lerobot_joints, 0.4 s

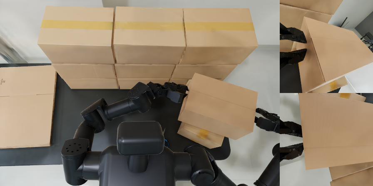R joints 40 -44 -66 -93 7 -25 78, 277 -638 378, 58 13 -81, 80 -27 53, 18. L joints -46 6 -65 -103 -18 36 -49, 404 -279 363, 17 -79 -58, -79 25 -56, 18. Camera -10 5 1444, 35 -2 -94, 0 -100 2
{"right_j1.pos": 39.8, "right_j2.pos": -44.3, "right_j3.pos": -65.8, "right_j4.pos": -92.6, "right_j5.pos": 6.6, "right_j6.pos": -24.8, "right_j7.pos": 77.6, "right_grip.pos": 19, "left_j1.pos": -46.5, "left_j2.pos": 5.7, "left_j3.pos": -64.7, "left_j4.pos": -102.5, "left_j5.pos": -18.4, "left_j6.pos": 36.2, "left_j7.pos": -49.0, "left_grip.pos": 19}

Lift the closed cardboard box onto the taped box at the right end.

{"right_j1.pos": 39.8, "right_j2.pos": -44.6, "right_j3.pos": -66.2, "right_j4.pos": -91.8, "right_j5.pos": 6.6, "right_j6.pos": -25.7, "right_j7.pos": 77.5, "right_grip.pos": 19, "left_j1.pos": -49.7, "left_j2.pos": 4.8, "left_j3.pos": -67.3, "left_j4.pos": -100.4, "left_j5.pos": -13.2, "left_j6.pos": 34.8, "left_j7.pos": -45.3, "left_grip.pos": 19}
